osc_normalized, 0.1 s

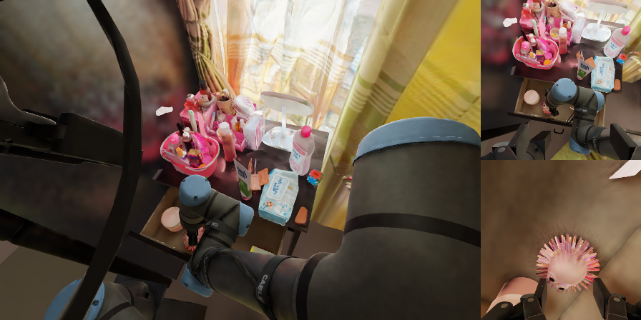R 250 291 -53, -9 25 -96, -95 -33 0, 55. L 174 211 512, 42 -1 -91, -2 -100 0, 88. Camera 57 11 696, 56 18 -81, 18 -98 -10

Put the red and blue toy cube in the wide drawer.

[0.011, -0.099, 0.103, -0.007, 0.037, -0.017, -0.28, 0.000, 0.000, 0.000, 0.000, 0.000, 0.000, -1.00]
